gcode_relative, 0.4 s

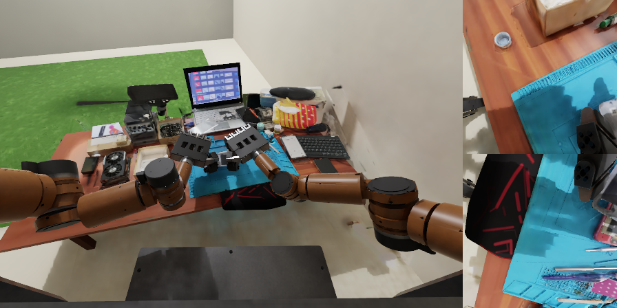R 686 -28 42, 3 1 -100, -99 16 -3, 71, tips -93 -67 155, -123 -148 152, -92 -159 153, -37 -90 43, -19 -109 35. L 670 117 41, 3 0 -100, 88 47 3, 65, tips -92 69 153, -122 146 149, -87 154 152, -37 90 42, -18 109 35. Base. Camera 95 -1 711, 68 0 -73, -1 -100 0

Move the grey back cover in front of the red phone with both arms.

T1 G91 G1 X-22.3 Y-10.3 Z12.0 A0.1 B0.0 C0.0 S69.4
T2 G91 G1 X-21.4 Y-9.5 Z12.4 A0.0 B0.0 C0.0 S63.7
